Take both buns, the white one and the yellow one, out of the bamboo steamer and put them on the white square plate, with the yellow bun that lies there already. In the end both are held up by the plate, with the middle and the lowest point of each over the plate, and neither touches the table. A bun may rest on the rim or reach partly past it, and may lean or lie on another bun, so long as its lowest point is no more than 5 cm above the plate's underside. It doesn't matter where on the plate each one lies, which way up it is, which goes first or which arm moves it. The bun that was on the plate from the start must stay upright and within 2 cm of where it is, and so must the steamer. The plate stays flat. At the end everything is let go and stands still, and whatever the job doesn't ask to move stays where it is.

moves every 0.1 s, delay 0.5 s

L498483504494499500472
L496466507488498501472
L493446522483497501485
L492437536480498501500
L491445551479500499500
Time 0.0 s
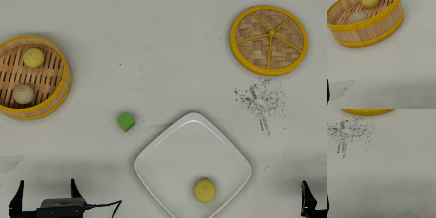C569 R594729294493543590600502507100 L436727292481538591596527508100

L491455561479502497500
L490472568480503495500
L487483572481504495500
L483497573483505494500
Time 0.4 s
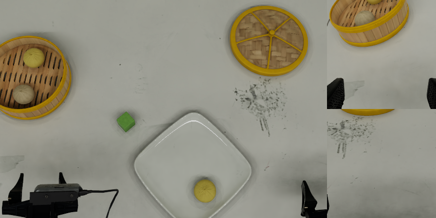C569 R594729294493543590600502507100 L434713297477553581595530507072

L481505575484505493500
L480517572486506492500
L479522569488506491500
L477531564490507491500
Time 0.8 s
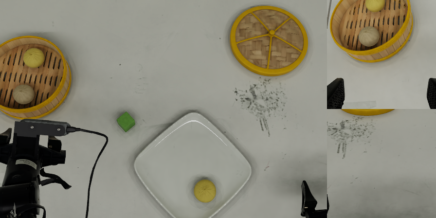C569 R594729294493543590600502507100 L430702319481573566596527497072

L477536561491508491500
L477543555492508491500
L477546550493508490500
L482541538495507491500
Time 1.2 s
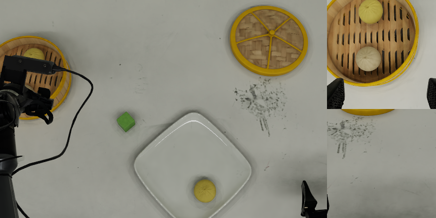C569 R594729294493543590600502507100 L423708344492585552598517488072

L486533528497505493500
L493517516499503496500
L498504509501502498500
L500497505
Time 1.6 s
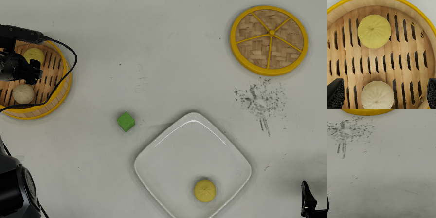C569 R594729294493543590600502507100 L414723363505591542598505479072

L501495504
L500496503
L500496502
L500497502
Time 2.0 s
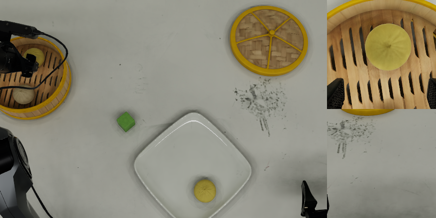C569 R594729294493543590600502507100 L411733369511592538597498475072

hold
hold
hold
hold
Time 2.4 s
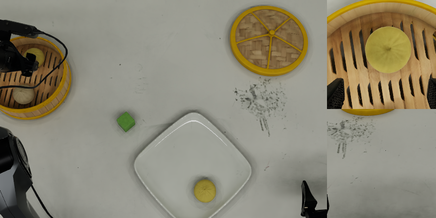C569 R594729294493543590600502507100 L411732370512591539597498475072

hold
hold
L505514511
L510528522
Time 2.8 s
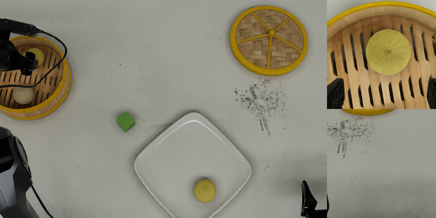C569 R594729294493543590600502507100 L411732370512591539597498474072

L510535524
L510535523
L506527517
L504519514
L503509510
L503503508
L503503504
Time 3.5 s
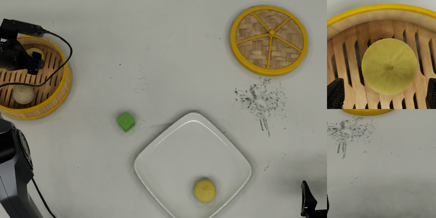C569 R594729294493543590600502507100 L413743375513592538596497474072

L503503503
L503503503
L503503503
L503503502
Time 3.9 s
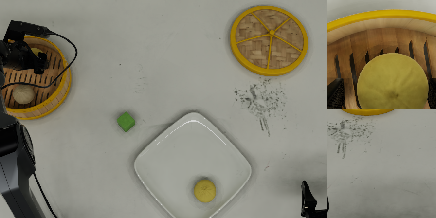C569 R594729294493543590600502507100 L413747378512591539597498474072

L503503501
L502502500
L501502499
L501502499
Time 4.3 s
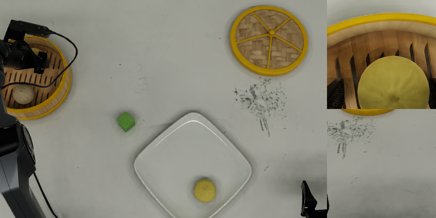C569 R594729294493543590600502507100 L413747378512591540597498474072

L501502499
L501502499
L501502499
L501502499
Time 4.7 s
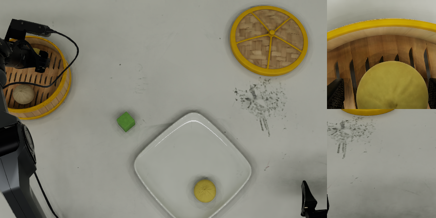C569 R594729294493543590600502507100 L413747379512591540597499475072

L501501499
hold
L501501499
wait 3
L501501499499500500466
L501501499499500500466
L500501499499500500481
L499501499500501500494
L499501499500501500495
L499501499500501500495
L499500499500500500495
L499494499500500500505
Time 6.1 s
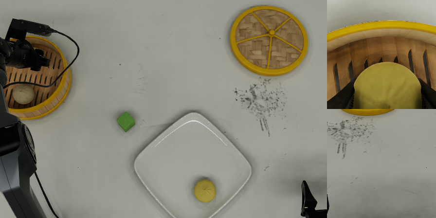C569 R594729294493543590600502507100 L414747379512591540597498475044

L499489499
L499478499
L499468500
L506453497
L513441495503499502500
L510449498505499503500
L504462502506499503500
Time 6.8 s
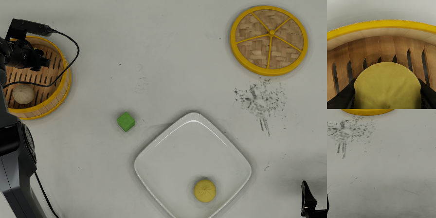C569 R594729294493543590600502507100 L414746378513591538597497474044

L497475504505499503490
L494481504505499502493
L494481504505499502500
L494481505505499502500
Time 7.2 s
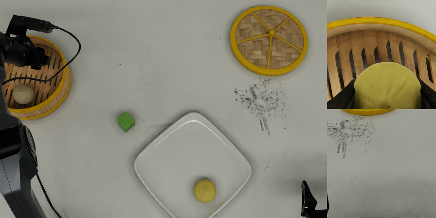C569 R594729294493543590600502507100 L419737375515593535596494474049

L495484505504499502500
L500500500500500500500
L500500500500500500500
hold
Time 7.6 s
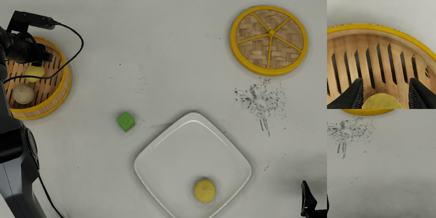C569 R594729294493543590600502507100 L420735375515592535596495474039

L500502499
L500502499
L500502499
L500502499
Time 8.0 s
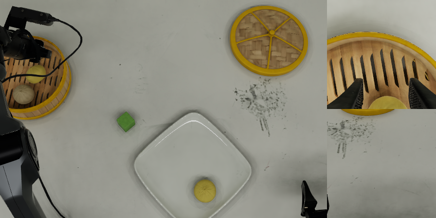C569 R594729294493543590600502507100 L419731377513592538596497474039

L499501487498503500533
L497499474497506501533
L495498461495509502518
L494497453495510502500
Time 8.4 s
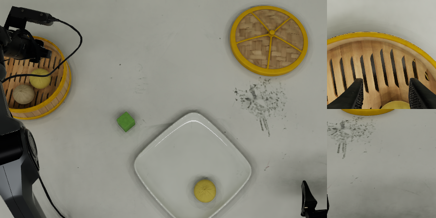C569 R594729294493543590600502507100 L419731377513592538596497474039

L495498456495509501500
L496499462495508501500
L499501477497505500500
L501503488498503499500
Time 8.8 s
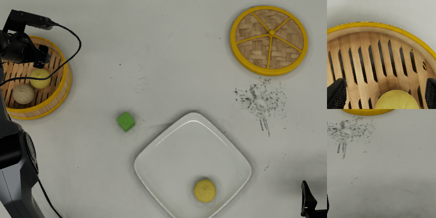C569 R594729294493543590600502507100 L418730370514593535595498469071

L501503494
L501504496
L502503497
L502503497
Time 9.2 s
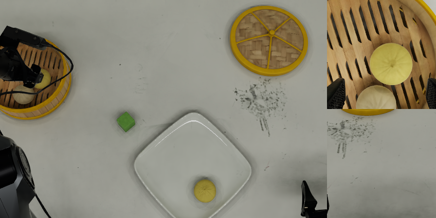C569 R594729294493543590600502507100 L416728358514594531592499461071

L502503497
L501502498
hold
hold
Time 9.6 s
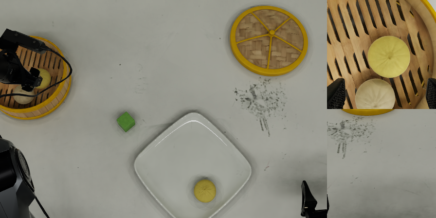C569 R594729294493543590600502507100 L416728358514594530592499460071

hold
hold
L504513506
L508527511
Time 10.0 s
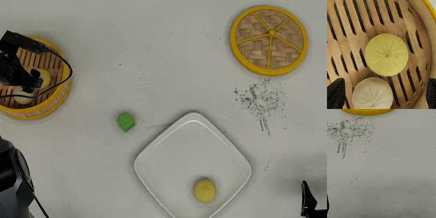C569 R594729294493543590600502507100 L417729357515594530592498460071

L510537514
L510543516
L508538514
L506532513
L504524511
L504520509
